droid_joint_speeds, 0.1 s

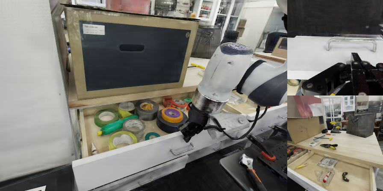R joints 20 23 26 -141 -55 160 96, 292 369 -61, 14 0 -99, 0 100 0, 0. Camera 33 704 313, 78 -41 -48, -42 -90 9

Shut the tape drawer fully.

[0.19, 0.14, -0.33, 0.29, -0.50, -0.01, 0.34, 1.00]
